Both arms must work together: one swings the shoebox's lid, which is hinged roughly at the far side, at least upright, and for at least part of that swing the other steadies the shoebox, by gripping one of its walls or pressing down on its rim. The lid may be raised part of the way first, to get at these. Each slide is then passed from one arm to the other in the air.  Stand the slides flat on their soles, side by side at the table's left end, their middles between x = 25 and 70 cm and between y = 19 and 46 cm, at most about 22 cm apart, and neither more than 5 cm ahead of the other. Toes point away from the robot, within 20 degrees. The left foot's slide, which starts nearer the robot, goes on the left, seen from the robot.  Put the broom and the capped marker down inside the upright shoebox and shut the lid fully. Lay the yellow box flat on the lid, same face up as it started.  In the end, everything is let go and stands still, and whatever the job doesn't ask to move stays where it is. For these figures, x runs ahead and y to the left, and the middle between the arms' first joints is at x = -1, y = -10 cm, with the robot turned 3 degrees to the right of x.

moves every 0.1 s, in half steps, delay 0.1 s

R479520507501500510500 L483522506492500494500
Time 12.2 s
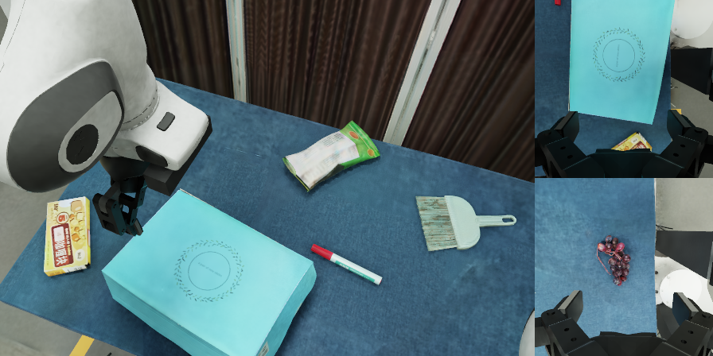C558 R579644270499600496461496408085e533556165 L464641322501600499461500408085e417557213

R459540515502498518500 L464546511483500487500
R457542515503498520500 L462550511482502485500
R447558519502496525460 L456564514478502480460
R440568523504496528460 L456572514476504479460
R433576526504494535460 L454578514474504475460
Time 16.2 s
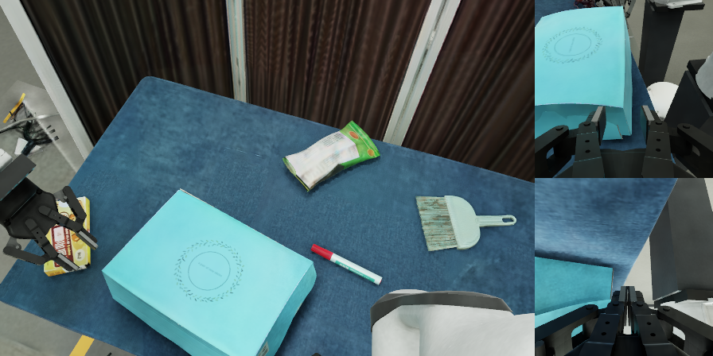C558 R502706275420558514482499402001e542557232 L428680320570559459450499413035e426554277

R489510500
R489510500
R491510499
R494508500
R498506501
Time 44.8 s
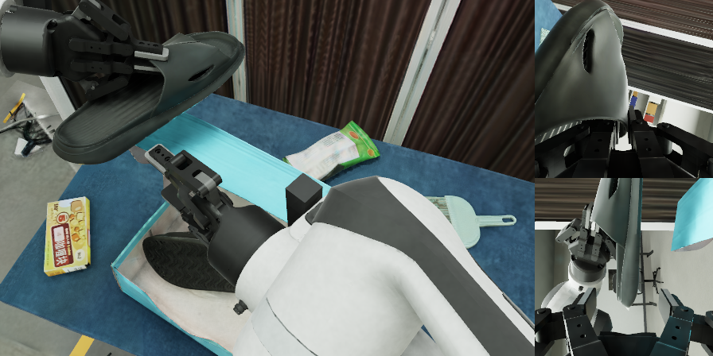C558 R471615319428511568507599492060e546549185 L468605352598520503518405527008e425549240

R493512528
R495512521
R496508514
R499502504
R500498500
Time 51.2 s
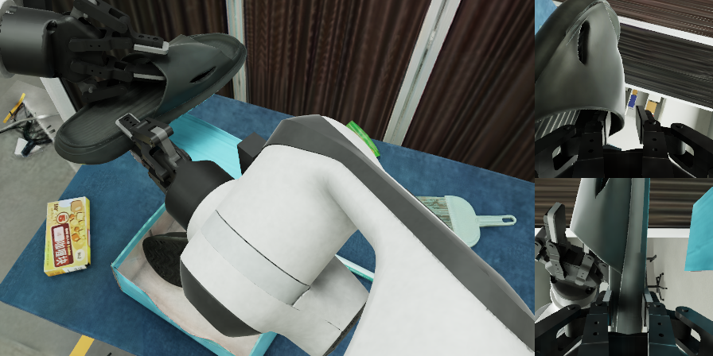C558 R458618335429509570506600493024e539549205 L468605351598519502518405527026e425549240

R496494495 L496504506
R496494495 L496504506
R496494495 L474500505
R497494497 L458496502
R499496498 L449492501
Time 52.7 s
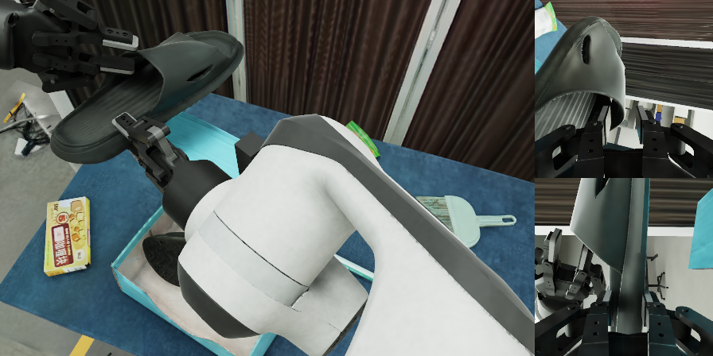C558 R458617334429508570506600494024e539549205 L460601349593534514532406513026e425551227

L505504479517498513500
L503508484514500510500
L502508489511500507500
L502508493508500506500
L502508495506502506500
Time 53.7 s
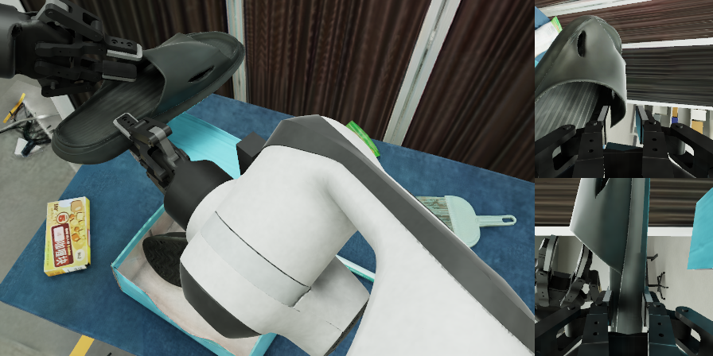C558 R458617334429508570505600493024e539549205 L461602346590539519539408504026e427553219

hold
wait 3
L513506506502502499500
L527512511504506499500
L525512510503506497500
L531512515503504497500
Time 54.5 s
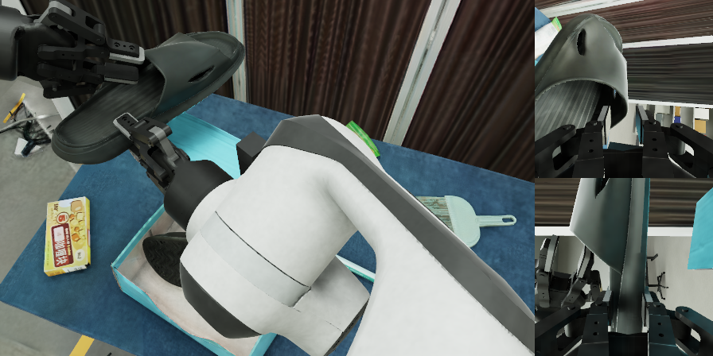C558 R458617334429508570505600493024e539549205 L462603346590540518540408502026e427553219

L531510521502502495500
L526504520502502493500
L526504520500502494500
L526504520500500494500
L527504522500500494500
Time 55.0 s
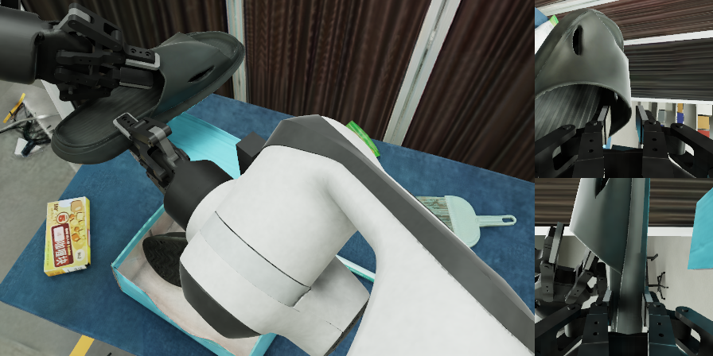C558 R458617334429508570505600493024e539549205 L466605347590540517541409500026e427553220

L527502522500500494500
L527504522500500494500
L527504522500500494500
L524502519500500494500
L519500517500500494500
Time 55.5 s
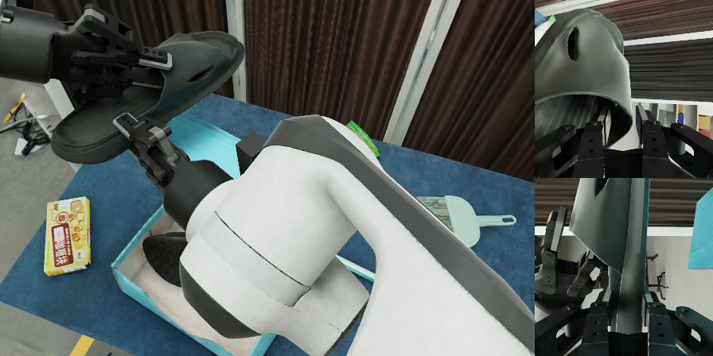C558 R458617334429508570505600493025e539549205 L469606348590540517541409500026e427553222

L514498516500500494500
L512496515499498492500
L512496515499498492500
L508498512
L505500509
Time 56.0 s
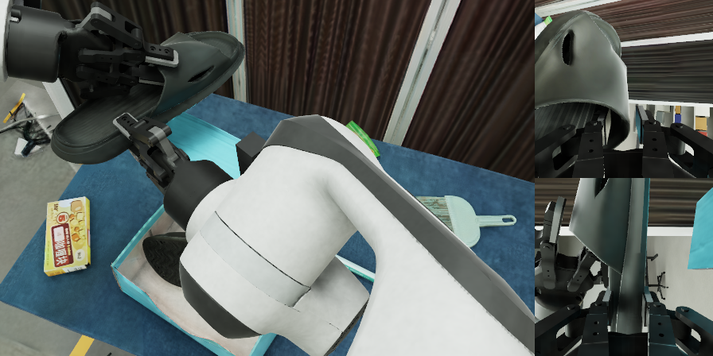C558 R458617334429508570505600493025e539549205 L470606349591538517539408500026e427552223

L502498506499500498474
L499496503500500500474
L497494503500500500478
L496494501500500500487
L499494498500502500491
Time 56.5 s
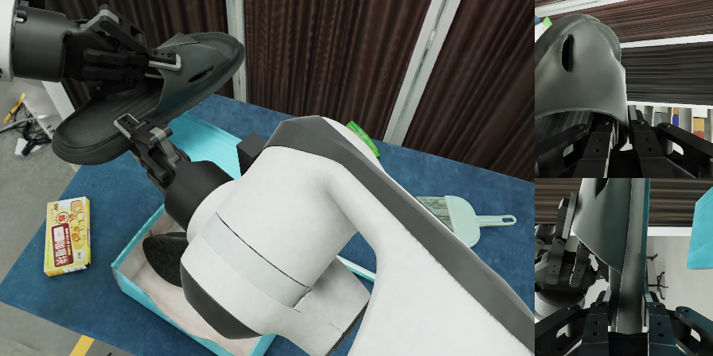C558 R458618334429509569505600493024e539549204 L471607350591537518538407501009e427552224

L499494498500502500491
L497496499500502500491
L497496499
L497496499
L497496499
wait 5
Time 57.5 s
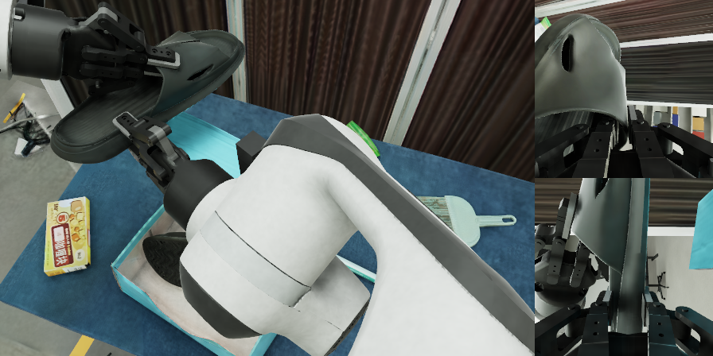C558 R458617334428508569505600494024e539549204 L471606350591537517538407500009e426552224

hold
hold
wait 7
R500504500498500501535
R500504500498500501535
R500504500498500501535
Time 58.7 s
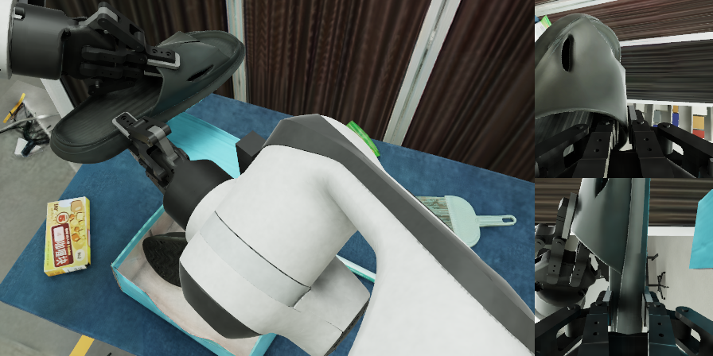C558 R458617334429508569505600494029e539549204 L471606350591537517538407500009e426552224

R497500499500500500526
R498498501500500500517
R498496501500500500507
hold
hold
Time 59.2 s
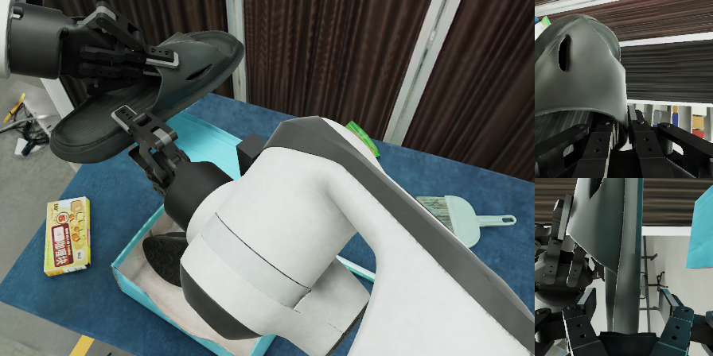C558 R458618334428509569505600493060e539549204 L471606350591537517538407500009e426552224

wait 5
R521496482
R542494462
R560498441494500496500
R575502425490500491500
R568510427481500483500 L480508522
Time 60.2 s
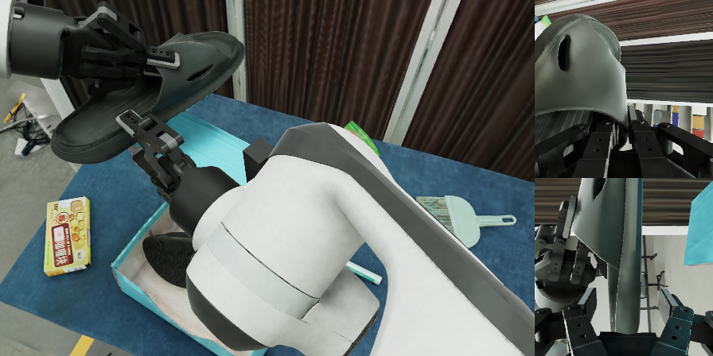C558 R462618330429511569506599491060e541549200 L471606350591537516538407500009e426552225

R553516434474498475500 L461512546501498502491
R536516451476498479500 L457514551
R518520462476498479525 L445518566501498504491
R510528469476500479525 L441524572502498506491
R507534472473500478521 L434528578502500506491
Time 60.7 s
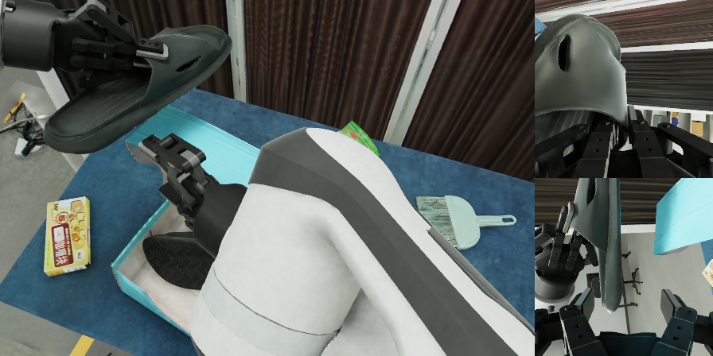C558 R468620322431530566518595476073e543549190 L465608357590538519538408503009e426550232

R506526481479500482512 L446524564504502505491
R505522483477500483500 L449530565504500505491
R505526485477502483500 L451538564504500505491
R505530483472504482500 L448544567505498507491
R504528488478504485500 L454536557504498505491
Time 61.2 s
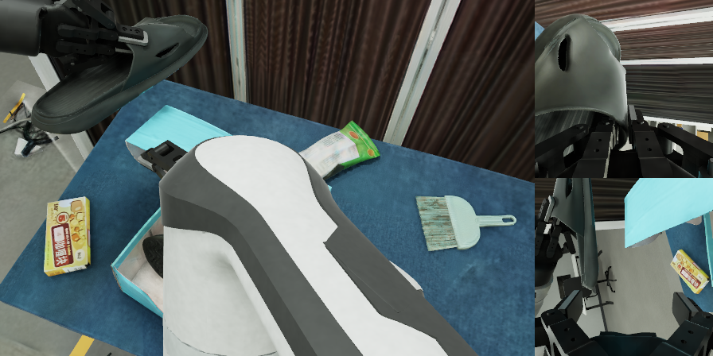C558 R468624318435547559528588461085e544549190 L456614369589541523540409505009e426549244

R505536485478504485500 L459546559504496505491
R507544483475506483500 L462554560504492505491
R510552480470506481500 L462564567506490506491
R509546482476506485500 L469552558508490504491
R507548478476508485500 L471558557508490504491
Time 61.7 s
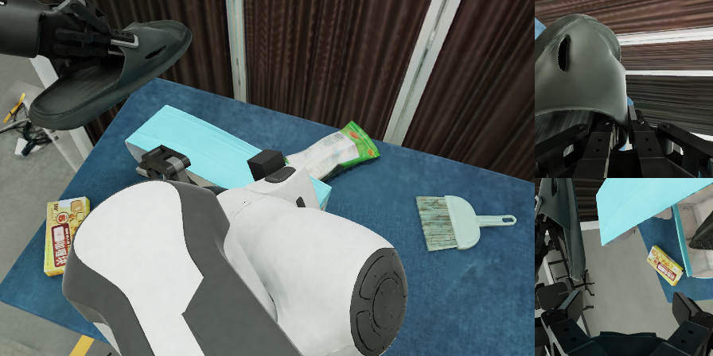C558 R468628316440560553534579449085e544549190 L450623377586544526543410508009e426549254

R507550476475508483500 L471564557508490504491
R508556474472510482500 L470574559508488504491
R507548478476508485500 L476562551508490504491
R512552479476508487500 L478566550508490504491
R513554478474510486500 L478570552508490504491
